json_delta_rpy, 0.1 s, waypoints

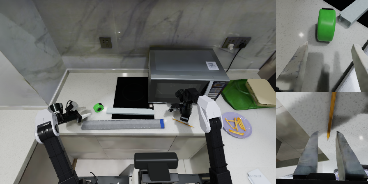R 386 -260 60, -8 -15 -99, 89 -45 0, 28. L 441 404 73, 58 -72 -39, -77 -63 1, 62. Camera -62 58 885, 64 -1 -77, -1 -100 0

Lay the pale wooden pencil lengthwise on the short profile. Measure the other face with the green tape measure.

{"right": {"position": {"x": -2.9, "y": -6.1, "z": -35.4}, "rotation": {"roll": -0.1, "pitch": -0.1, "yaw": 0.3}, "grip": 0.26}, "left": {"position": {"x": 30.2, "y": -26.5, "z": -22.9}, "rotation": {"roll": 0.5, "pitch": -0.8, "yaw": 0.2}}}
